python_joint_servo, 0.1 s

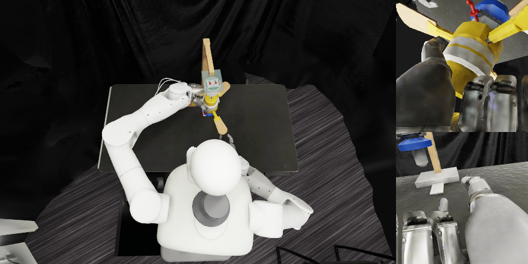R joints 10 -49 35 111 64 -8 17, 420 -82 110, 95 18 24, -2 -76 65, 41, tips -45 -76 201, -41 -124 201, -17 -80 100, 3 -81 93, 21 -87 83. L joints 89 -37 -6 79 -69 17 -4, 545 26 263, -14 -48 -86, 96 -27 -1, 92, tips -49 53 200, -50 161 198, -13 80 100, 8 81 93, 26 87 83. Camera 1 43 1275, 35 2 -94, 9 -100 1
right.servo_j([0.172, -0.857, 0.609, 1.943, 1.109, -0.145, 0.303])
right.gripper.move(0.041)
right.move_thumb(-0.045, -0.076, 0.201)
right.move_index(-0.041, -0.124, 0.201)
right.move_middle(-0.017, -0.080, 0.100)
right.move_ring(0.003, -0.081, 0.093)
right.move_little(0.021, -0.087, 0.083)
left.servo_j([1.559, -0.640, -0.110, 1.377, -1.210, 0.294, -0.066])
left.gripper.move(0.092)
left.move_thumb(-0.049, 0.053, 0.200)
left.move_index(-0.050, 0.161, 0.198)
left.move_middle(-0.013, 0.080, 0.100)
left.move_ring(0.008, 0.081, 0.093)
left.move_little(0.026, 0.087, 0.083)

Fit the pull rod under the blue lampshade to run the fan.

right.servo_j([0.152, -0.867, 0.623, 1.956, 1.081, -0.153, 0.315])
right.gripper.move(0.044)
right.move_thumb(-0.044, -0.076, 0.201)
right.move_index(-0.040, -0.124, 0.201)
left.gripper.move(0.093)
